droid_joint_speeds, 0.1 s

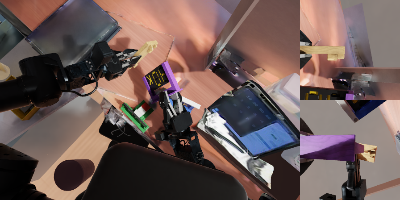R joints -5 -31 75 -90 136 55 7, 324 19 180, 76 58 29, -64 59 49, 34. L joints -2 71 -39 -125 48 8 5, 413 164 177, 69 -60 -40, -68 -73 -9, 13. Camera 154 28 853, 19 6 -98, 31 -95 0

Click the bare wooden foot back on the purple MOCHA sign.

[0.00, 0.00, 0.00, 0.00, 0.00, 0.00, 0.00, 1.00, 0.03, -0.29, -0.10, 0.27, -0.63, -0.64, -0.33, 1.00]
